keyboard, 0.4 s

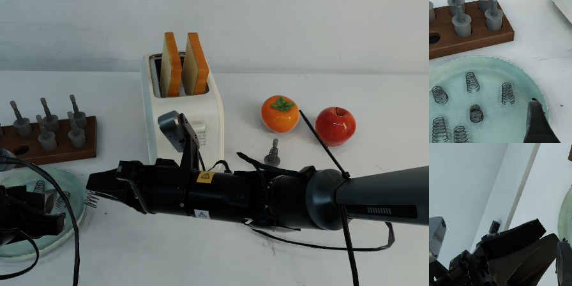R -141 362 309, -96 16 23, 24 90 37, 14. L -229 379 299, 9 54 84, 99 0 -11, 36. Camera 507, 1 68 73, 100 -2 0

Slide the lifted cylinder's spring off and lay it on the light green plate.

R> x4 L> d39 r11 s32 i2 e9 x1
